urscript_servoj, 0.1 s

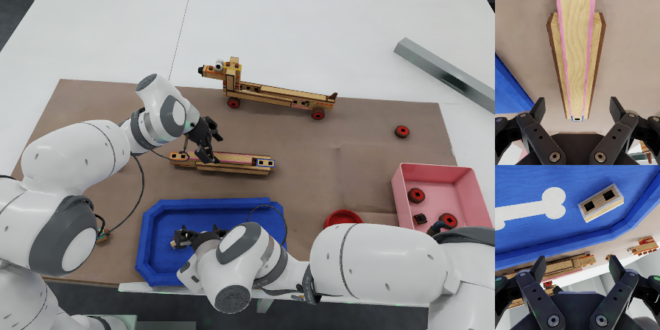R joints 26 8 38 -131 -91 152 -41, 302 142 95, 63 35 -69, -18 93 31, 87. L joints -33 15 10 -113 -42 130 -83, 569 110 95, -1 -50 -87, 100 -1 -1, 87. Camera 0 -1 975, 51 1 -86, 6 -100 2
servoj([0.4511, 0.1345, 0.6582, -2.2857, -1.5871, 2.6508, -0.7121]) # right
rq_move(1) # right
servoj([-0.5726, 0.2599, 0.1804, -1.9708, -0.7306, 2.2604, -1.4414]) # left
rq_move(1) # left

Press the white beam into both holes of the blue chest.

servoj([0.5168, 0.1145, 0.6920, -2.3209, -1.7397, 2.5379, -0.7017]) # right
rq_move(0) # right
rq_move(0) # left
